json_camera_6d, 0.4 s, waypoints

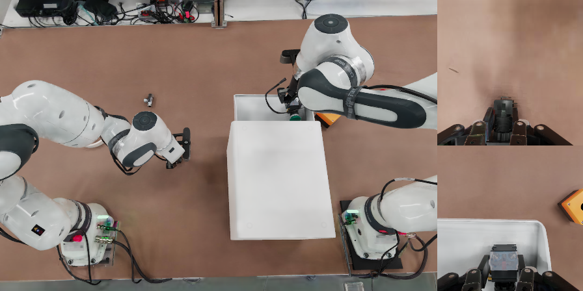R 257 -140 888, 3 36 93, 100 -6 -1, 36. L -178 55 1072, 13 36 93, 3 93 -36, 23. Camera 1038, -2 -36 -93
{"right": {"position": [0.257, -0.140, 0.888], "rotation": [-0.053, -0.932, 0.360, 0.998, -0.060, -0.010], "gripper": 0.036}, "left": {"position": [-0.178, 0.055, 1.072], "rotation": [0.992, -0.073, -0.107, 0.030, 0.931, -0.363], "gripper": 0.023}}

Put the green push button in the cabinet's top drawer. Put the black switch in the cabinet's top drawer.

{"right": {"position": [0.247, -0.147, 0.889], "rotation": [-0.029, -0.933, 0.358, 0.999, -0.035, -0.012], "gripper": 0.000}, "left": {"position": [-0.178, 0.055, 1.072], "rotation": [0.992, -0.073, -0.106, 0.029, 0.931, -0.363], "gripper": 0.000}}
